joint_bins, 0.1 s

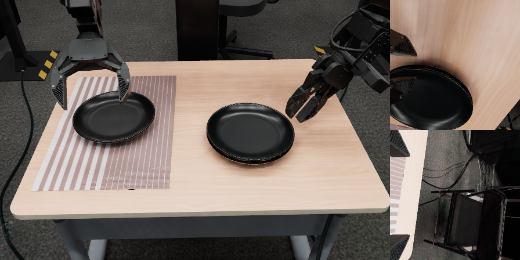R joints 11 -9 3 -101 -6 29 3, 492 -232 160, 82 10 -56, 14 -99 2, 108. L joints -16 21 0 -64 43 76 -12, 374 226 54, 16 -54 -82, 22 -80 57, 34. Camera 1063 -28 615, -75 1 -66, 2 100 -1

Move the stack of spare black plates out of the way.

128 128 128 128 128 128 128 255 126 126 125 133 126 124 126 80
